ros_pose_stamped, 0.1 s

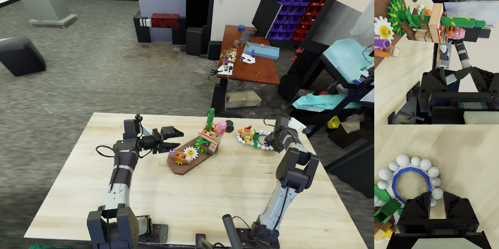R 472 -456 21, 25 -32 -91, -79 -61 0, 28. L 330 118 284, 36 -90 -25, 8 -24 97, 57. Camera -58 76 865, 63 1 -78, 4 -100 2
right_pose: {position: {x: 0.4716, y: -0.4565, z: 0.0210}, orientation: {x: 0.878, y: -0.431, z: 0.188, w: 0.090}}
right_gripper: {position: 0.0276}
left_pose: {position: {x: 0.3295, y: 0.1179, z: 0.2841}, orientation: {x: 0.778, y: 0.145, z: 0.118, w: 0.600}}
left_gripper: {position: 0.0571}

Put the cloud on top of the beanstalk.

right_pose: {position: {x: 0.4172, y: -0.4276, z: 0.0202}, orientation: {x: 0.811, y: -0.552, z: 0.153, w: 0.119}}
right_gripper: {position: 0.0000}
left_pose: {position: {x: 0.3295, y: 0.1179, z: 0.2841}, orientation: {x: 0.778, y: 0.145, z: 0.117, w: 0.599}}
left_gripper: {position: 0.0577}
